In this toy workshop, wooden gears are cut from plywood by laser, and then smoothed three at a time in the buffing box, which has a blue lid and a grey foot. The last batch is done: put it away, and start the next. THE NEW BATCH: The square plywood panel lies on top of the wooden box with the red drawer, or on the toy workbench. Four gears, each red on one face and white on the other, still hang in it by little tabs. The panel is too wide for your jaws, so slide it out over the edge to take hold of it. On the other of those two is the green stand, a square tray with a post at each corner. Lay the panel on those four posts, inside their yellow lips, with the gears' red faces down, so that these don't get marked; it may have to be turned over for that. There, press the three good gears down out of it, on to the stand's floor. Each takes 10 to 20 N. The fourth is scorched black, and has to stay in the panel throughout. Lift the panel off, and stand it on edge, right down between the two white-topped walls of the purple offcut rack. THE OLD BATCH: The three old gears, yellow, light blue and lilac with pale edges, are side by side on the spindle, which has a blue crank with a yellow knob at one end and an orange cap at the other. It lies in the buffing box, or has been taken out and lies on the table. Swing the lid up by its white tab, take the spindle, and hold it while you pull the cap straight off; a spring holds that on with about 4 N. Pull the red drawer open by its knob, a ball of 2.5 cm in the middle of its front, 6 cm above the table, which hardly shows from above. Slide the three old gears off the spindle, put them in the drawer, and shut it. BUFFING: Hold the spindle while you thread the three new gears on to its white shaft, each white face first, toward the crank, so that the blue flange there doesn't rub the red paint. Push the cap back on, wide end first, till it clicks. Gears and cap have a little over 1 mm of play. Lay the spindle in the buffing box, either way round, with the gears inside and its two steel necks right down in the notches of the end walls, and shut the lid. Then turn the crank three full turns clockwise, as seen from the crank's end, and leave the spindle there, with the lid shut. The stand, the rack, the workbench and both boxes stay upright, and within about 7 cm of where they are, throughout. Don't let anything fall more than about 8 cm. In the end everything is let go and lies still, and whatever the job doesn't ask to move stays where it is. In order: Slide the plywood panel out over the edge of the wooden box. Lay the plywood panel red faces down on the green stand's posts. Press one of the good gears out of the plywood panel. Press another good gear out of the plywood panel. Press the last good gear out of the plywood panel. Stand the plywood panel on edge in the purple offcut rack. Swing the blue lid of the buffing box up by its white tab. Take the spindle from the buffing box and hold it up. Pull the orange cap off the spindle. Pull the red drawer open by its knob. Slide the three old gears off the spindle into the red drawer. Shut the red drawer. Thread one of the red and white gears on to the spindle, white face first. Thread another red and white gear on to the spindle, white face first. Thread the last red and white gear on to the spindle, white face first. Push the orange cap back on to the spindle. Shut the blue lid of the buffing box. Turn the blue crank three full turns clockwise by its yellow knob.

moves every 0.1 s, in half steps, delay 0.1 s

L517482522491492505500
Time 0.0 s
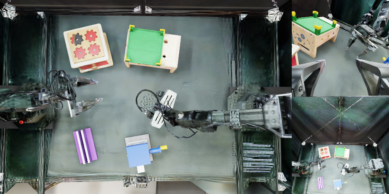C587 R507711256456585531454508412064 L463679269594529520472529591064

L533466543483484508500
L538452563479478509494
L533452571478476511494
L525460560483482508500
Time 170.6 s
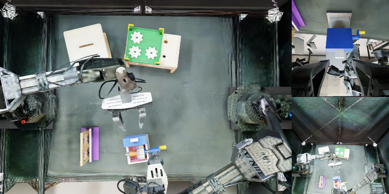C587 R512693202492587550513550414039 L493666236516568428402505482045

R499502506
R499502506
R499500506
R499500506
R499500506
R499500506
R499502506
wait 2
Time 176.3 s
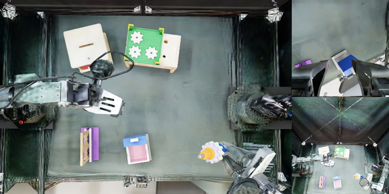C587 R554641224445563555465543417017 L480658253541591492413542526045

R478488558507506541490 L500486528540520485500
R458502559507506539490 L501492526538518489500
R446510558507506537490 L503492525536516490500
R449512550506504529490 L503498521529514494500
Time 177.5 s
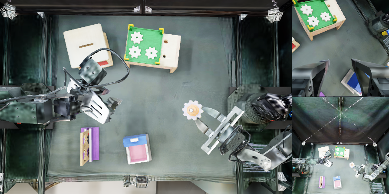C587 R533643252426527562440517422017 L481648263560577522430536562045

R453524524507502509490 L508502515522510499500
R442528527506500513490 L510500517526512499500
R432536542508502513490 L512496518531514498500
R454526528507502507490 L508502513522510499500
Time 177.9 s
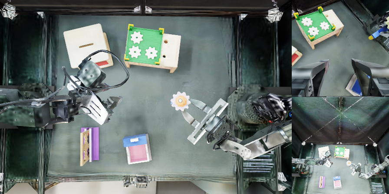C587 R524647258425520563437511423017 L482646266564572528435530569045

R453528524507500507490 L510500513522510499500
R442532527507500511490 L512494516527512497500
R434538540506502513490 L516492516531514498500
R456528531507502505490 L513498510522510499500
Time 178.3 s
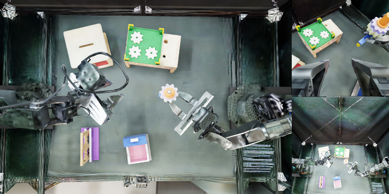C587 R516651263425513565436506424017 L484643268568566533439524576045

R454524526505502507490 L513496510522510499500
R442526529505502511490 L515490512526512499500
R431530537504502515490 L519486510531514498500
R450520530505502509490 L515494508524510501500
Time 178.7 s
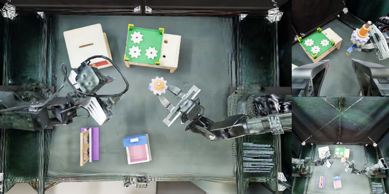C587 R508656269425508566434503425017 L486639270571559537444516581045

R455516524505502509490 L519492507524510499500
R453514522505502511490 L523490507524512499500
R453516524505502511490 L526490505524512499500
R463510523503502508490 L522494505520510499500
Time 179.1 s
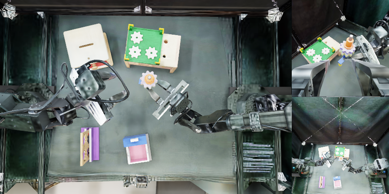C587 R500660274425503566433500425017 L488636271575553540449508585045

R476506511 L526504505516506500500
R487500504 L527514508512504502500
R492496501 L527520510508504503500
R492498499 L525518509506502503500
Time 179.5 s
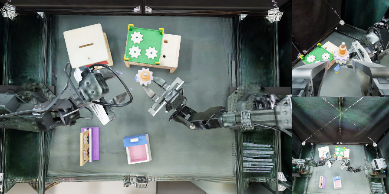C587 R498661276425501567433498425017 L491635272577549541452504587045

R492496501 L523518513506502503500
R492496501 L521514513508502503500
R494498501 L522512515508502503500
R494498501 L519512512508502503500
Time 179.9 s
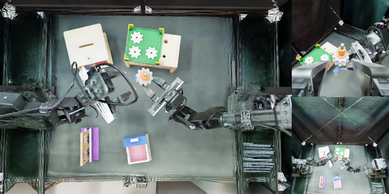C587 R498661276425501566434498425017 L494637273577549541452503588045

R494498501 L515506510506500501500
R494498501 L511506507
R494498501 L509506505
R494500501 L509506505
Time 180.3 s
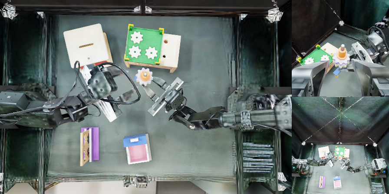C587 R498661276425501566434498425017 L495637274577548541452502588045

R494498501 L508504503
R496496501 L508504503
R496498501 L508506503
R496498501 L508504503
R496496501 L508504503
R496498501 L508504503
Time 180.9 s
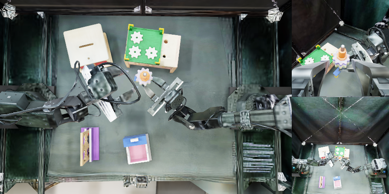C587 R497661276425501567433499425017 L495637274577548541452502588045

R496498501 L508504503
R496498501 L506502501
R496498501
R496498501
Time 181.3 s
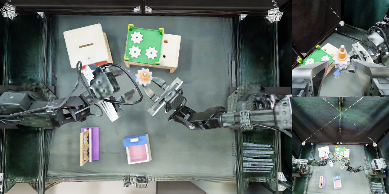C587 R497661276425500567433499425017 L496638274577548542452500588045

hold
hold
hold
hold
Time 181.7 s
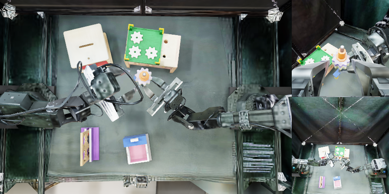C587 R497661276426500567433499426017 L496638274577548542452500588045

hold
L513506506500502500500
L527516512498504502500
L532520516
L534522518
L530520518
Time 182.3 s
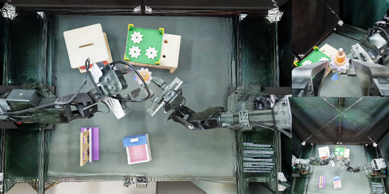C587 R497661276426500567433499426017 L500640276578549540454501589045

L528516516
L517510512
L505504507
hold
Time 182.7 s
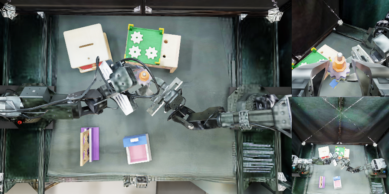C587 R497661276426500567433499426017 L505643278578549540454501589045

hold
L500496502500502498460
L500498502500502500460
L498498504500500500469
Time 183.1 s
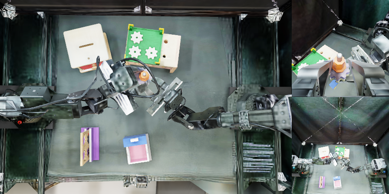C587 R497661276426500567433499426017 L505643278578549540454501589026

L498500500500500500481
L498498498500500500481
L498500498500500500481
L496488498
L496474499
L496462499
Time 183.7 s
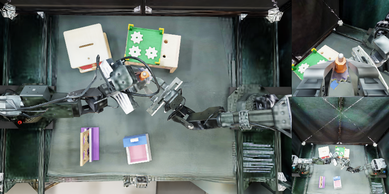C587 R497661276426499567433498426017 L505643278578549540454501589020

R502504498 L496454499
L496444499
L494438499
R502504500 L477444487503510494490
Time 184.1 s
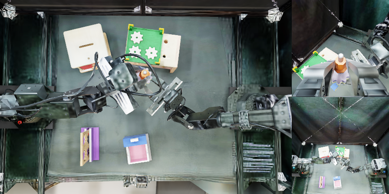C587 R497661276426499567433498426017 L505636278577549540454500589020

L459452475506520489490
L440468464508526483490
L429492459509530481490
L444504469508522487490
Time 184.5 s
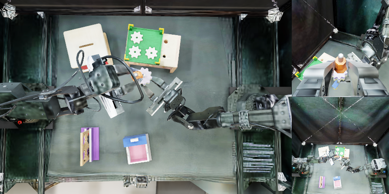C587 R497661276426500567433498426017 L498627274585541533464500593020

L444510469508522483490
L436518466510526481490
L449514471508520485490
L458538480508518487490
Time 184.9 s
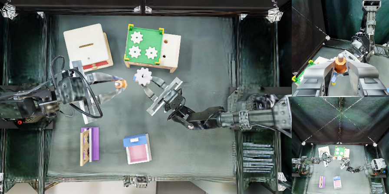C587 R497661276426500567433498426017 L488626269594528521478498598020

L460566483511520489490
L466562485509518491490
L481572491506514499490
L497586496503510506490
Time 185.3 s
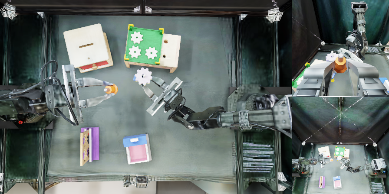C587 R497661276426500567433499426017 L482633266597519512489493599020

L502600498503510510490
L502578498503506510490
L506578499501504510490
L510588497500504512490
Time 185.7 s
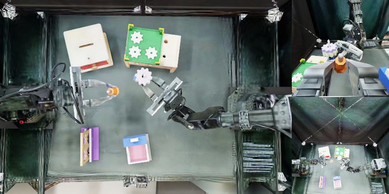C587 R497661276426500567433499426017 L482644265597522507495491599020

L512602500496502516490
L506576501493498511490
L506576499491498511490
L510584497490502513490
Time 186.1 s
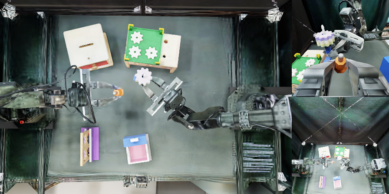C587 R497661276426500567433499426017 L485656265596527505498489599020

L513598496492504517490
L504572499496502514490
L504572499496504514490
L508580497494504513490
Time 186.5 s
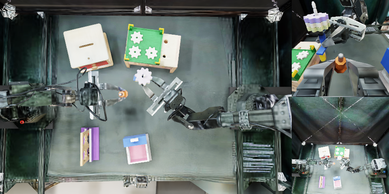C587 R497661276426500567433499426017 L488667265594534502501492600020

L510596497494504517490
L504570499496502514490
L504568497496504512490
L510578497494504511490
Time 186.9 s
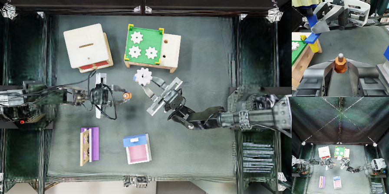C587 R497661276426500567433499426017 L490679264591541498505494600020

L515588496494506513490
L508560499495504509490
L512550500496504503490
L514552500496502503490
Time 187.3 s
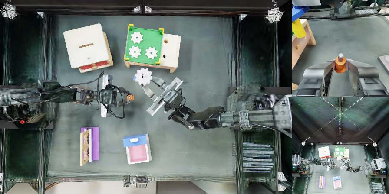C587 R497661276426500567433499426017 L493692263588546494509497600020

L512554498
L512544498496502501490
L506526499
L502522500
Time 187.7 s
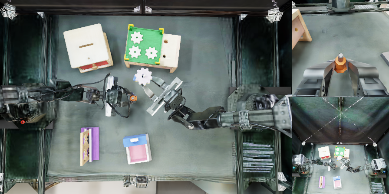C587 R497661276426500567433499426017 L495700263588548491511499599020

L500520502
L498522502
L498518502
L496520501
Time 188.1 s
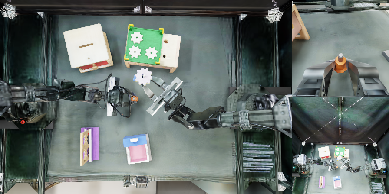C587 R497661276426500567433499426017 L496703263588547490512499599020

L498518502
L496520501
L496516501
L496510501
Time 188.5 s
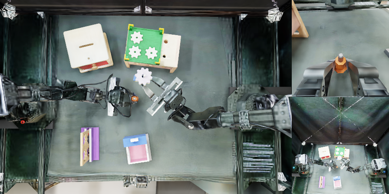C587 R497661276426500567433499426017 L496707263588547490511499599020

L496502501
L494502501
L496502501
L496500501
L494502501
L496502501
L496500501
L494502501
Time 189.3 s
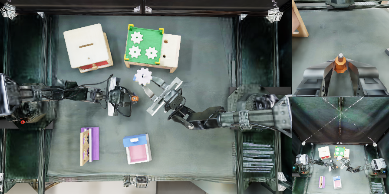C587 R497661276426500567433499426017 L497707263588547491511499599020

L494502499
L494502499
L494502499
L494502499
L494502499
L494502499
L494502499
L494502499
L494502499
L494504499
L494504499
L496500499
hold
L494502499
L494504499
L496502499
L496508499
L496512499
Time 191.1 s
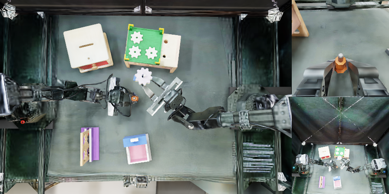C587 R497661276426500567433499426017 L496707263588547491511499599020

L496516499
L496520499
L496522499
L494520499
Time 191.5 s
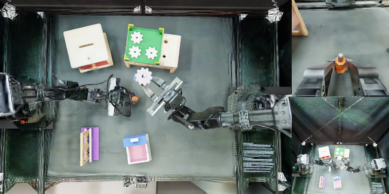C587 R497661276426500567433499426017 L497709263588547491511499599020

L496518499
L494522499
L494520499
L496520499
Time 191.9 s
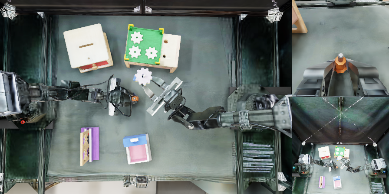C587 R497661276426500567433499426017 L496712263588547491511499599020

L496518499
L496520499
L496520499
L496520499
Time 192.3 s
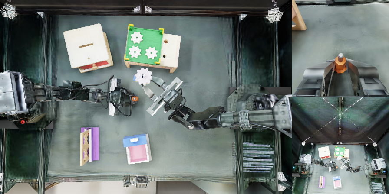C587 R497661276426500567433499426017 L496715263588547491511499599020

L500500500
L500500500500500500490
hold
hold
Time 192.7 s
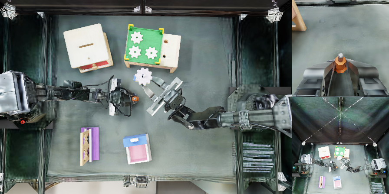C587 R497661276426500567433499426017 L497715263588546491511499599020

hold
hold
L498502500500500500527
L500500500500500500527
L500500500500500500522
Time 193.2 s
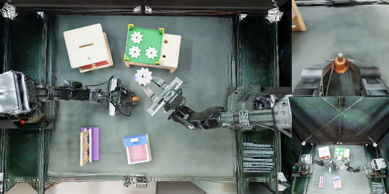C587 R497661276426500567433499426017 L497715263589545491511499599033

hold
hold
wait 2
L475474503
L451446504
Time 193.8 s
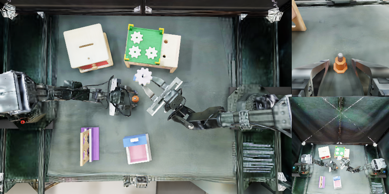C587 R497661276426500567433499426017 L496715263589546491511499599046

L448408513496492499500
L457388523494484501500
L468394528489474505500
L476410531485466510500
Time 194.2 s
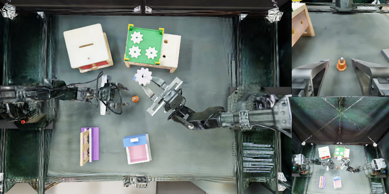C587 R497661276426500567433499426017 L489699265589545495504503600046

L480430530482464514500
L489434525482464514500
L495444522482464514500
L496452518480464516500
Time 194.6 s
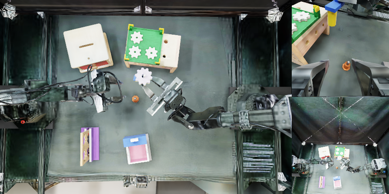C587 R497661276426500567433499426017 L484688271584554509481513597046

L496462516480462516500
L496466518488464517500
L498472518496468518500
L496478518494466517500
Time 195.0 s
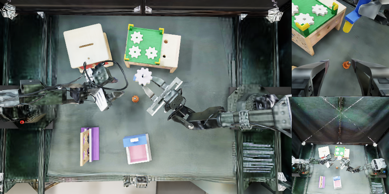C587 R497661276426500567433499426017 L482684274574565519457523587046

L492484515491464519500
L488492515491464519500
L486496514491464519500
L484500514491464521500
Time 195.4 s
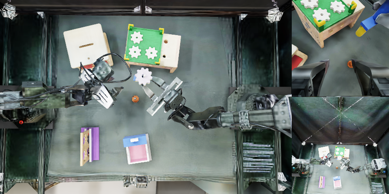C587 R497661276426500567433499426017 L479683277559575530435522573046

L480502516493462521500
L478504513495462520500
L474506515497462522500
L472504515499462522500
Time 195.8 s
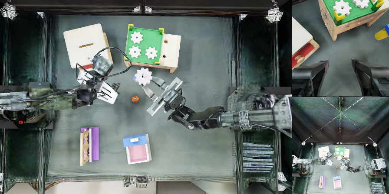C587 R497661276426500567433499426017 L474685280540583538417515554046

L468504514501462520500
L466504514503462521500
L464502515505464521500
L461500517507462523500
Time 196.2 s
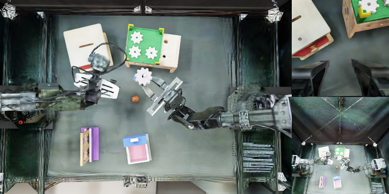C587 R497661276426500567433499426017 L467687282518588544405504532046

L460498515509462521500
L458498515509462523500
L456496514511464524500
L452494514513464524500
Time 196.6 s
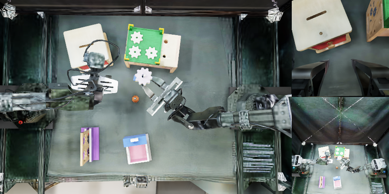C587 R497661276426500567433499426017 L458688284494587549401489509046

L450494516515462524500
L450492516515462524500
L477514519511474522500
L503530523508484519500
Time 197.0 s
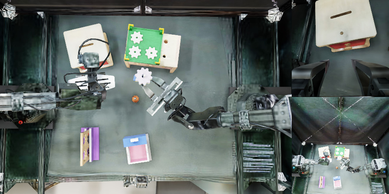C587 R497661276426500567433499426017 L450689285471581550404474487046

L515536524504490517500
L518530518502492512500
L512524520503494508500
L508516517503496504500
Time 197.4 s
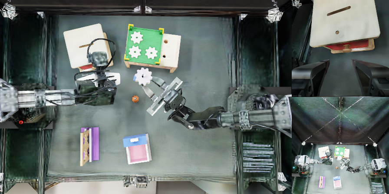C587 R497661276426500567433499426017 L451696287461578549408465482046

L506514517
L508510515
L506508515
L506506515
